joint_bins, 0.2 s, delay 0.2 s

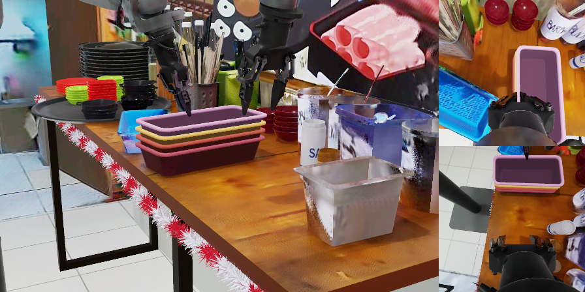R joints 54 35 -96 87 35 -16 -73, 497 -249 180, -4 26 -97, 99 14 0, 66. L joints 154 49 -110 -102 -155 17 -63, 501 77 107, 28 -17 -94, 11 -97 21, 9. Camera -29 -1101 392, 44 85 -27, 89 -46 0

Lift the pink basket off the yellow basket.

128 128 128 128 128 128 128 188 113 122 120 118 107 130 111 0
